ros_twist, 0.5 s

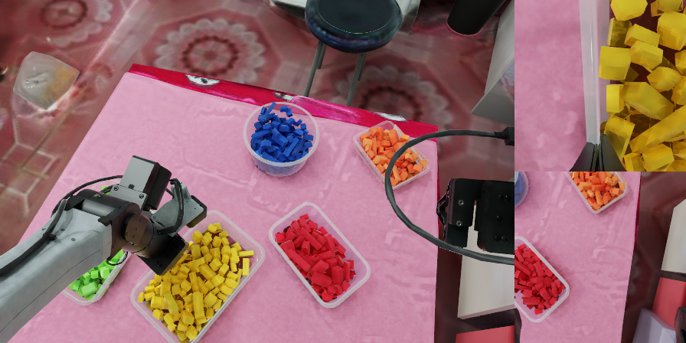R 276 -273 311, 45 -1 -89, 0 -100 0, 98. L 259 151 41, 10 -16 -98, -57 -82 8, 3. Camera 104 -23 702, 45 4 -89, 10 -100 0

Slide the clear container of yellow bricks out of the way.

right_twist: {linear: {x: 0.000, y: 0.000, z: 0.000}, angular: {x: 0.00, y: 0.00, z: 0.00}}
right_gripper: {position: 0.098}
left_twist: {linear: {x: -0.040, y: -0.070, z: 0.002}, angular: {x: -0.02, y: -0.03, z: -1.21}}
left_gripper: {position: 0.000}
